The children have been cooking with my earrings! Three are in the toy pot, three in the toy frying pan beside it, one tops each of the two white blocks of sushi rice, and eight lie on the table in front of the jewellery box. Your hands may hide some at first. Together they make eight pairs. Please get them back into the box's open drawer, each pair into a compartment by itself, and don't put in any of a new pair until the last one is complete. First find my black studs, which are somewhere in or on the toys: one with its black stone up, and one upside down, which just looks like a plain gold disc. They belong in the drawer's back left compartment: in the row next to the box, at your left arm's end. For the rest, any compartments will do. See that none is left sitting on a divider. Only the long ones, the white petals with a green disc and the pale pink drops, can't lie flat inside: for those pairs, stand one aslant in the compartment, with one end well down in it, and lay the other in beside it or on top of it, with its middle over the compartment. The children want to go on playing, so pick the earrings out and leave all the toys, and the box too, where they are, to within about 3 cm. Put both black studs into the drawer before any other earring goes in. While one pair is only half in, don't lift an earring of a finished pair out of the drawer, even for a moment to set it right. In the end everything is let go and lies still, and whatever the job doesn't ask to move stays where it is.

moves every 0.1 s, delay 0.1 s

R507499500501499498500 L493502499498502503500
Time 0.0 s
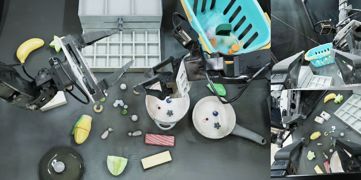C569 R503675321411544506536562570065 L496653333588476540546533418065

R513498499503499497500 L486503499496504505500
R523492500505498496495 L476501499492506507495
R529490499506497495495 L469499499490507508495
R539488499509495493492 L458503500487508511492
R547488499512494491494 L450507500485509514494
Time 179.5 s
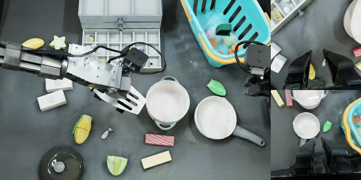C569 R567683320457590508518500598011 L488703317499599512583507444025

L486503451491512499500
L490507468495505499500
L493511481498502500500
L496507493
L496505499
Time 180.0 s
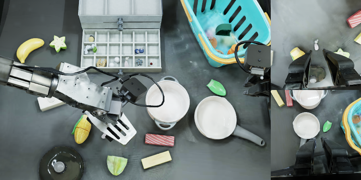C569 R567683320457590508518500598011 L485705301501600502573501432025

L496505500
L496505500
L496505500
L495505500
L497503500
L498502500
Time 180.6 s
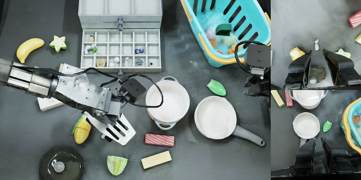C569 R567683320457590508518500598011 L484705301500600502573501432025

hold
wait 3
L498508499500498500500
L497515498500496500500
L497519498
L499517498
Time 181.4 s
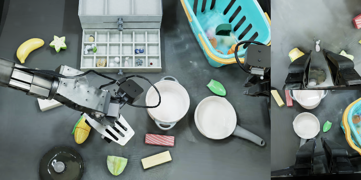C569 R567683320457590508518500598011 L483709301500600501575501434025

L500513499
L500510498
L500506499
L500504499
L500504499
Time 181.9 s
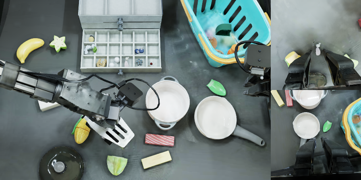C569 R567683320457590508518500598011 L483713301500600501576501435025

L500504499
L500504499
L499504499
L499504499
L499504499
L499504499
L499504499
L499504499
L499504499
L499504499
L499504499500500500474
L499504499500500500474
L497504501500500501487
L497503501500501501489
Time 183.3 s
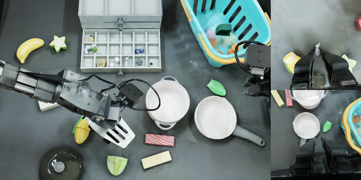C569 R567683320457590508518500598011 L484713300502600501576499435011

L497503501500500501489
L496503500500500501489
L500494500
L502485500500501499490
L501479501500501500490
L502474500500501500490
L504477500
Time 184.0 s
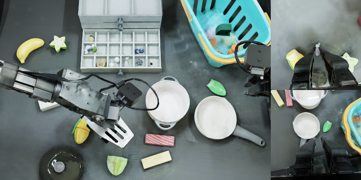C569 R567683320457590508518500598011 L482711301498600501576502435011

L505484500
L506488500500500497490
L507489499500500496490
L507489499499501496490
L506490499499501497490
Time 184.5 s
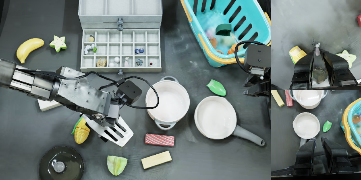C569 R567683320457590508518500598011 L482708301497600502576503435011

L505492500
L503495500
L502497500
hold
hold
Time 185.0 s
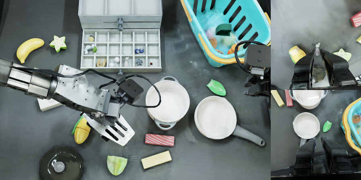C569 R567683320457590508518500598011 L483706300500600501576501434011

hold
L503499509501499500490
L506498518502498499490
L509496535506492500490
L513495549510487500490
L514495557517478499490
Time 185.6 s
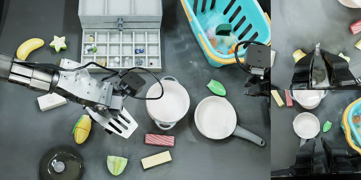C569 R567683320457590508518500598011 L486704307501600505578502438011

L514498560522472498490
L513500557525471496490
L512500556527471494490
L513499558525474492490
L514498561523477492490
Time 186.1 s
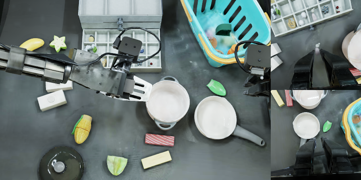C569 R567683320457590508518500598011 L493700330502592538598506479011

L513499557516484494490
L510501551511490497490
L506507537506494499490
L504513525503497501490
L502513512
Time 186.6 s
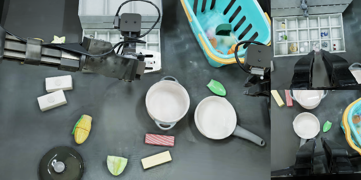C569 R567683320457590508518500598011 L499698350501584555600499499011

L500509507
L499507504
L499507503
L498507503
L498506503
L498505503
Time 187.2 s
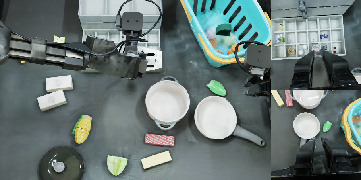C569 R567683320457590508518500598011 L500700351501583555600500499011

L499503503
L499502502
hold
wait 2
L499506500
L499512501
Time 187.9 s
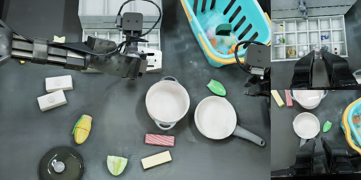C569 R567683320457590508518500598011 L500701352500583556600500499011

L498514501
L496514500
L496509500
L496505500
L497503500500499501514
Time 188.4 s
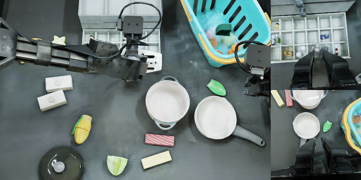C569 R567683320457590508518500598011 L500705352501583556600500499011

L497503500500499501505
L496503500
L497502500
L497502500
L497502500
